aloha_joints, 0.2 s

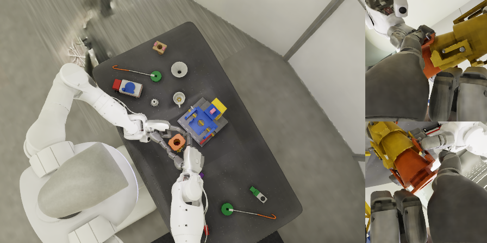R joints 113 -52 -35 115 -53 -9 -9, 401 -12 224, -18 64 -75, -98 -19 7, 84, tips -60 -49 198, -58 -147 197, -23 -77 97, -4 -81 91, 15 -88 82. L joints 58 -51 -7 111 -43 -44 17, 397 -1 192, 18 -98 -9, 98 19 -10, 68, tips -53 60 200, -52 143 199, -21 75 100, -1 76 94, 18 83 84. Camera 385 -87 1322, 8 14 -99, 87 -50 0
[1.004, -0.895, -0.115, 1.938, -0.758, -0.770, 0.290, 0.69, -0.053, 0.060, 0.200, -0.052, 0.143, 0.199, -0.021, 0.075, 0.100, -0.001, 0.076, 0.094, 0.018, 0.083, 0.084, 1.966, -0.902, -0.604, 2.009, -0.918, -0.158, -0.156, 0.89, -0.060, -0.049, 0.198, -0.058, -0.147, 0.197, -0.023, -0.077, 0.097, -0.004, -0.081, 0.091, 0.015, -0.088, 0.082]

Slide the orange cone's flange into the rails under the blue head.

[1.004, -0.895, -0.115, 1.938, -0.758, -0.770, 0.290, 0.26, -0.053, 0.060, 0.200, -0.052, 0.143, 0.199, -0.021, 0.075, 0.100, -0.001, 0.076, 0.094, 0.018, 0.083, 0.084, 1.995, -0.933, -0.601, 2.011, -0.908, -0.116, -0.144, 0.91, -0.060, -0.050, 0.198, -0.058, -0.147, 0.197, -0.023, -0.077, 0.097, -0.004, -0.081, 0.091, 0.015, -0.088, 0.082]
